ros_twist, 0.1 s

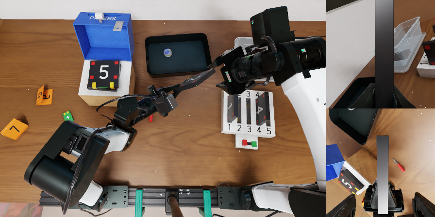R 336 -110 271, 29 46 -84, -74 -45 -50, 55. L 336 -12 177, 54 -84 -1, -75 -47 -47, 14. Camera 62 33 786, 32 0 -95, 1 -100 0

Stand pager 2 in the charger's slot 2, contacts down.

right_twist: {linear: {x: 0.000, y: 0.000, z: 0.000}, angular: {x: 0.00, y: 0.00, z: 0.00}}
right_gripper: {position: 0.055}
left_twist: {linear: {x: 0.000, y: 0.000, z: 0.000}, angular: {x: -0.02, y: 0.03, z: -0.01}}
left_gripper: {position: 0.000}
